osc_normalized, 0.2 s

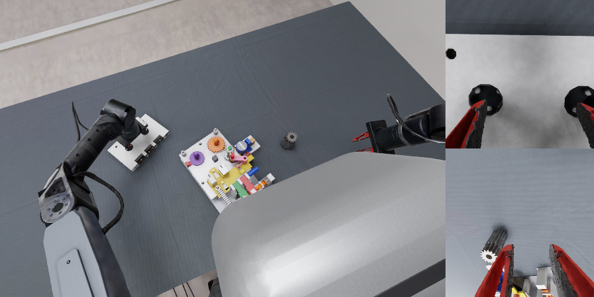R 237 -394 177, 24 9 -97, -95 22 -22, 26. L 614 235 39, 22 12 -97, 48 -88 0, 68. Camera 169 76 773, 34 -15 -93, -40 -91 0

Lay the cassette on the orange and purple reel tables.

[0.000, 0.000, 0.000, 0.000, 0.000, 0.000, 0.46, 0.013, 0.004, -0.053, 0.000, 0.000, 0.000, -0.37]
